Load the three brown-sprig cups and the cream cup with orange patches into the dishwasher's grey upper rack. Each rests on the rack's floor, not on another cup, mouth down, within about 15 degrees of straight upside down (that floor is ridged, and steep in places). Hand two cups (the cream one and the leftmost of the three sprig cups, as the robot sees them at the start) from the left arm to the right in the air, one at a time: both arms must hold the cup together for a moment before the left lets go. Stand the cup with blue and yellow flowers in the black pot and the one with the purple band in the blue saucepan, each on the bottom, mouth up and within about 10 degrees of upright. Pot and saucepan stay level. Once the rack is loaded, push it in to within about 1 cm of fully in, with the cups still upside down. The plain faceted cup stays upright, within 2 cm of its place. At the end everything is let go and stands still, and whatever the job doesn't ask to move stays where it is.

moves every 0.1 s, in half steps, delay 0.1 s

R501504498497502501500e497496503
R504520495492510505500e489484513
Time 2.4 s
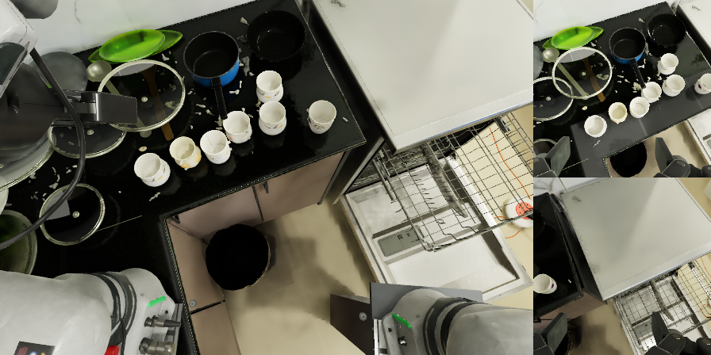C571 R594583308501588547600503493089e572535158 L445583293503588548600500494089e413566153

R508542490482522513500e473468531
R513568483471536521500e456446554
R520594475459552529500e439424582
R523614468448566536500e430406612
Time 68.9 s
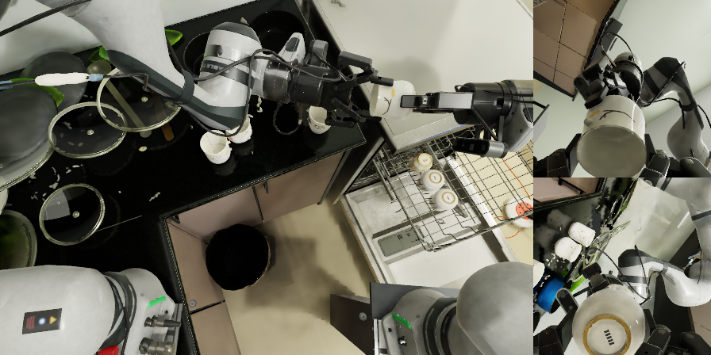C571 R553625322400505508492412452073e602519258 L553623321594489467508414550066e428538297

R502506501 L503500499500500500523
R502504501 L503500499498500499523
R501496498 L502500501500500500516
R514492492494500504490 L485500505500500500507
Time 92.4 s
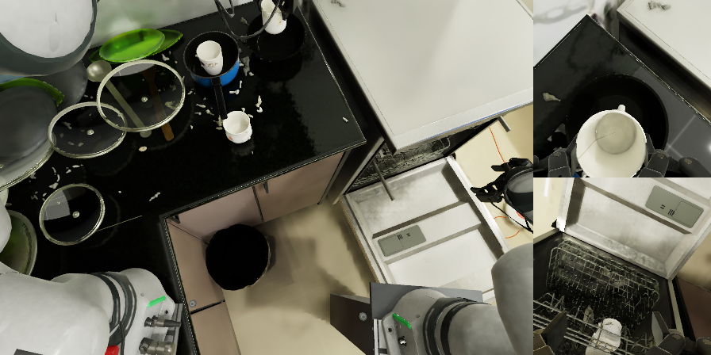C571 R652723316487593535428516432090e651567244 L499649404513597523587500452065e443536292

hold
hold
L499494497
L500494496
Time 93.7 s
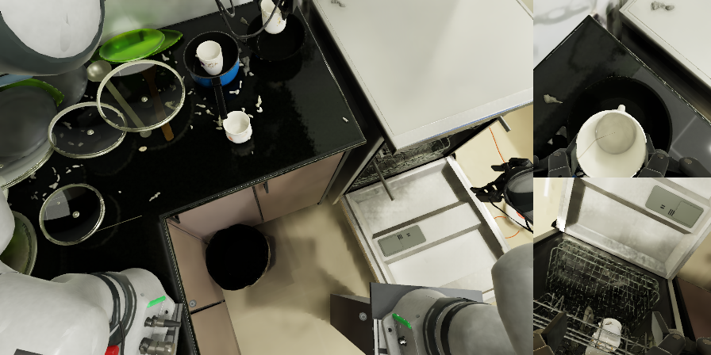C571 R652723316487593535429516432090e651567244 L499650405513597523588500452064e443538293

L500500494
L500500496
hold
hold
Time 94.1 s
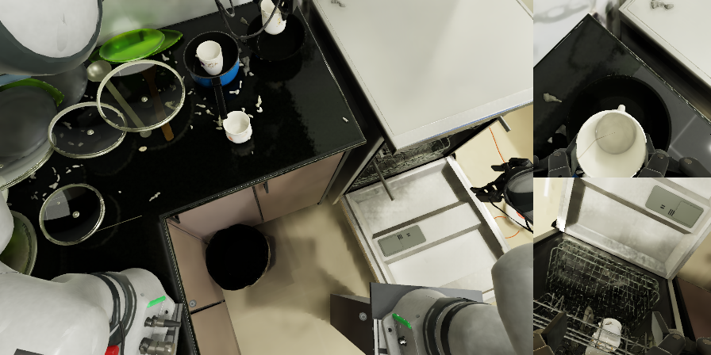C571 R652723316487593535429516432090e651567244 L499650405513597523588500452064e443537293

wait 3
L502508501
L502516501
L504538501
L505556504
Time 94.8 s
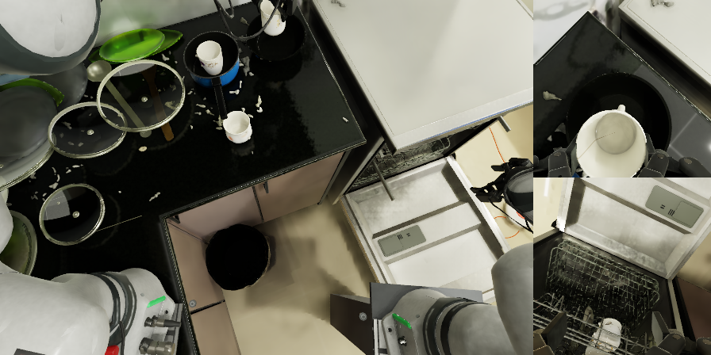C571 R652723316487593535429516432090e651567244 L499650404512597522588500452064e443537293

L507572509
L507584515
L508582518
L505574521
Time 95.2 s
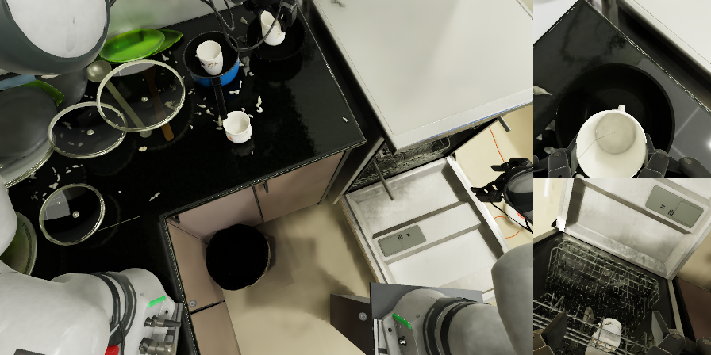C571 R652723316487593535429516432090e651567244 L499658402513597520588499452064e443540295

L505562521
L505552521
L507540522
L507532522
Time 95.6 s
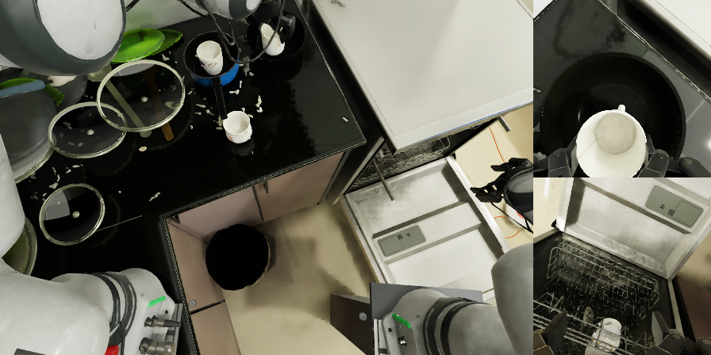C571 R652723316487593535429516432090e651567244 L499666401513597520588498452064e443543297

L506522524
L508516524
L506516524506500502516
L506516524506500502516
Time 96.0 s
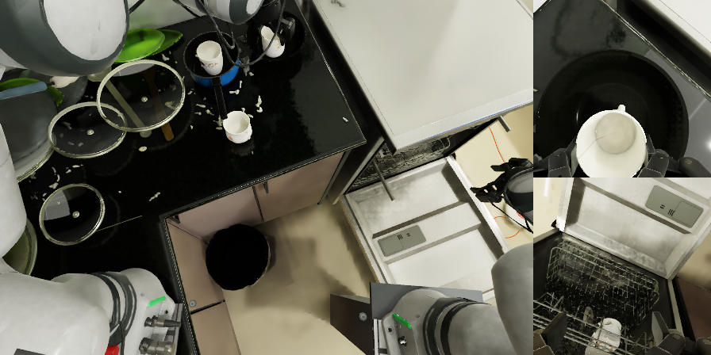C571 R652723316487593535429516432090e651567244 L499667401513597520588498452064e444544298

L506516524504500501516
L507516520504500501510
L507502515
L505488508
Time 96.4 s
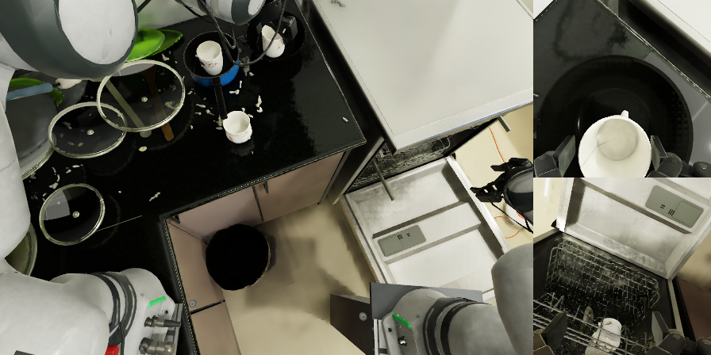C571 R652723316487593535429516432090e651567244 L499669403513597522587499451081e445546298

L502452501500500500509
L500422496500498500509
L503398469497498501506
L508382439
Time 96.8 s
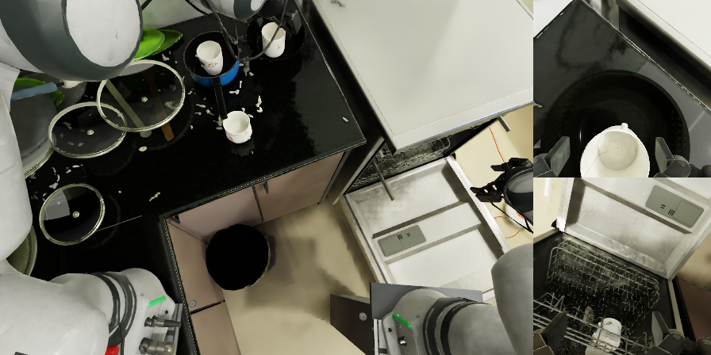C571 R652723316487593535429516432090e651567244 L501664406513596525587500451089e446545298

L515390403493500502500
L520406375493500502500
L511434374491500501500
L503456384491498501500
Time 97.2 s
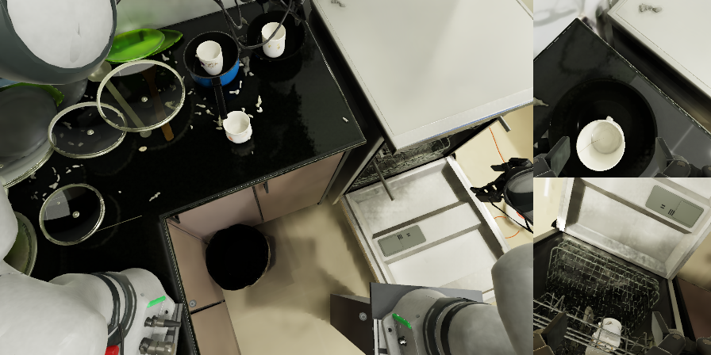C571 R652723316487593535429516432090e651567244 L506650401513596526587501451089e446536291

L490474413491498501500
L485486437493498502500
L483492455494498500500
L486492465
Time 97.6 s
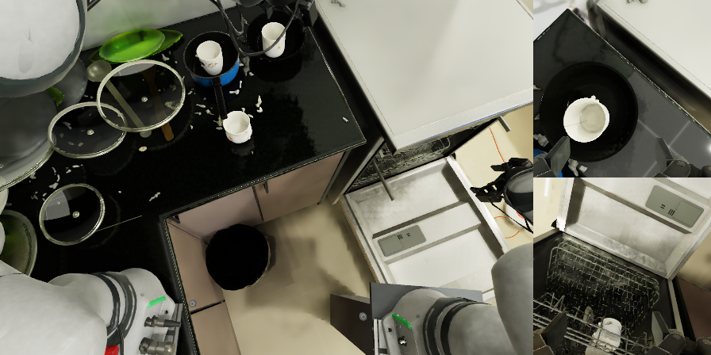C571 R652723316487593535429516432090e651567244 L507647392513596524587501451089e446530286

L486492469
L488490470
L488490474
L491490479
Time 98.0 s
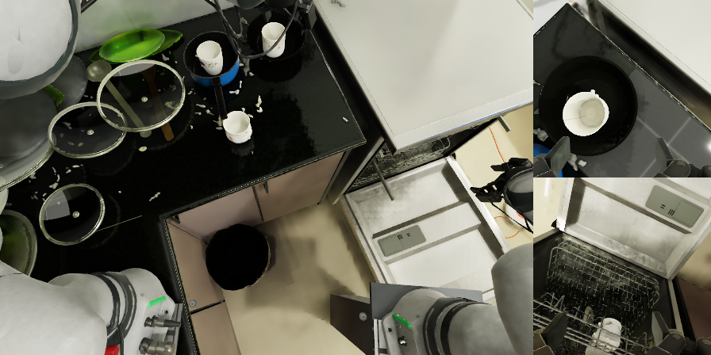C571 R652723316487593535429516432090e651567244 L506647390512596524588501452089e445529285

L494494487
L498498493
hold
L504504501
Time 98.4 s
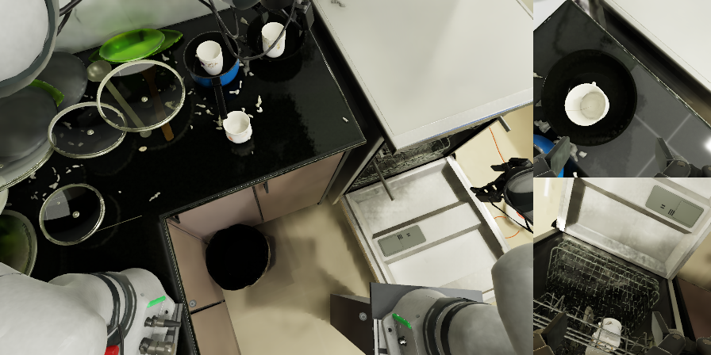C571 R652723316487593535429516432090e651567244 L505645387513597523588500453089e444527283

L505504504
L504504506
L502504505
L502504507
L502504507
L502502505
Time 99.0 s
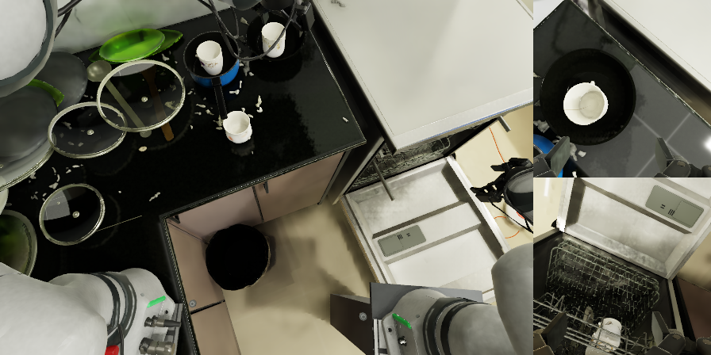C571 R652723316487593535428516432090e651567244 L505645387513597523588500452089e444527283

L502502505
L504502506
L502502505
L502502505
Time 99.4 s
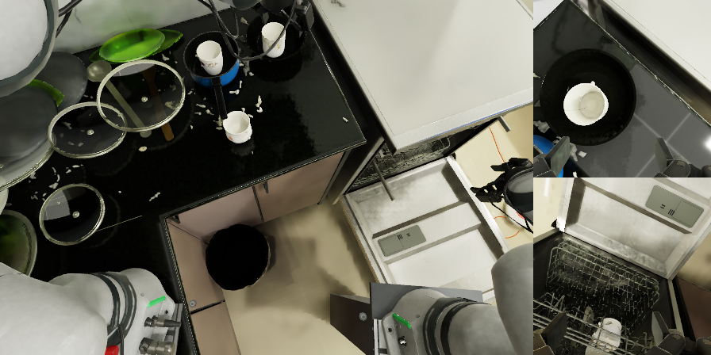C571 R652723316487593535428516432090e651567244 L505645387513597522588500452089e444527283

hold
hold
hold
hold
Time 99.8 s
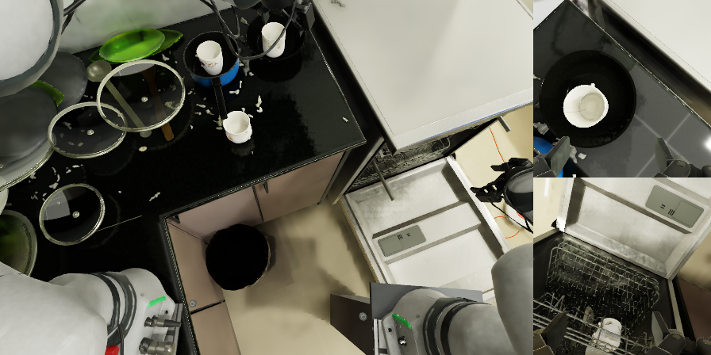C571 R652723316487593535428516432090e651567244 L505646388513597522588499452089e444527283

hold
hold
hold
hold
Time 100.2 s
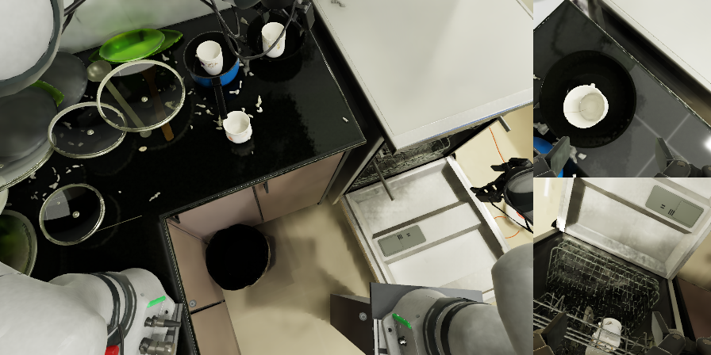C571 R652723316487593535428516432090e651567244 L505646388513597522588499452089e444528283

hold
hold
hold
hold
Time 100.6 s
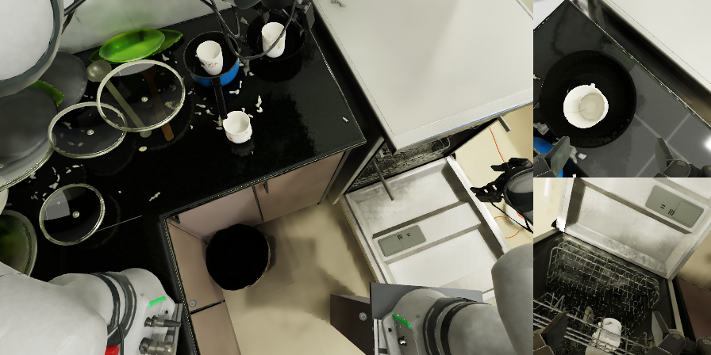C571 R652723316487593535429516432090e651567244 L505646388513597522588499452089e444528283

hold
hold
hold
hold
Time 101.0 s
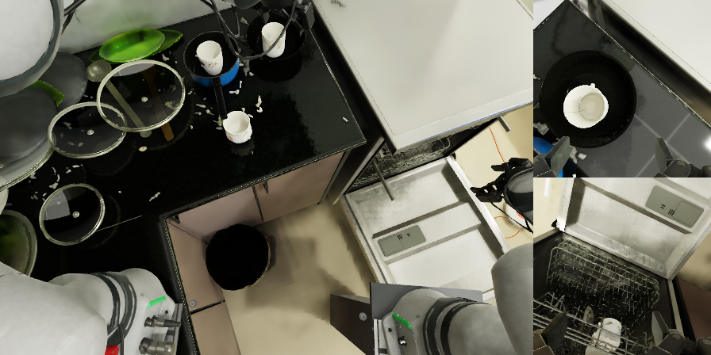C571 R652722316487593535429516432090e651567244 L505646388513597522588499452089e444528283

done
